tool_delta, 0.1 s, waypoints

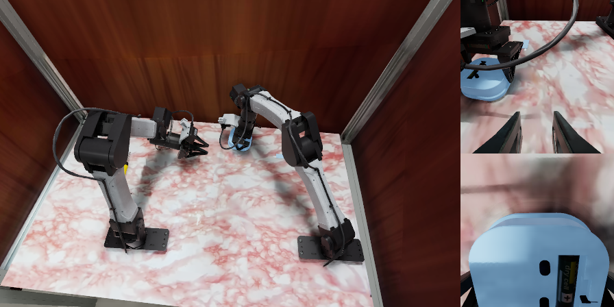R 45 824 604, -14 99 0, 24 3 97, 96. L -95 757 510, 94 34 -5, -5 -2 -100, 30. Camera 849, 0 84 54, 100 0 0

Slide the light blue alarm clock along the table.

R502498488497502499495 L500500500500499500501
